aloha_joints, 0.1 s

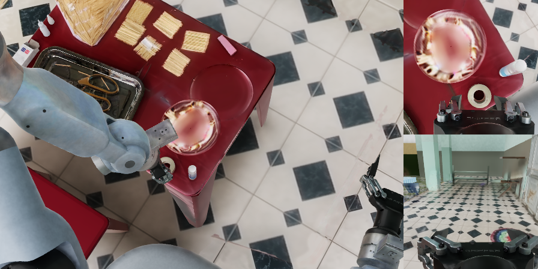R joints -73 82 33 116 6 -25 -6, 547 -221 158, 96 11 -24, 12 -99 2, 103. L joints 117 38 -41 -128 -114 15 -27, 299 241 27, 18 -10 -98, -51 -86 0, 60. Camera 122 26 1210, 23 14 -96, 52 -85 0
[2.044, 0.670, -0.724, -2.242, -1.985, 0.266, -0.464, 0.58, -1.279, 1.429, 0.571, 2.026, 0.110, -0.430, -0.106, 1.00]

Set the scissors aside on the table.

[1.820, 0.609, -0.607, -2.279, -1.935, 0.379, -0.368, 0.54, -1.279, 1.429, 0.571, 2.026, 0.110, -0.430, -0.106, 1.00]
